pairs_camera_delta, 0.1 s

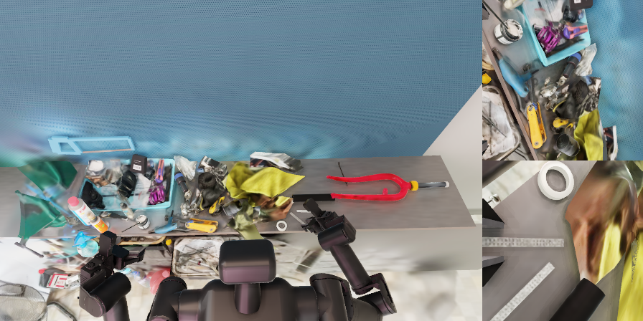R 308 300 1357, -34 22 92, 69 -60 40, 30. L -410 316 1116, 33 -27 90, 92 31 -24, 107. Camera 1482, -3 -57 -82

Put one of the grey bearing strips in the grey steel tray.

R: position x=+0 y=+4 z=+4 rotation rx=-0.1 ry=+0.1 rz=+0.2 grip=-1
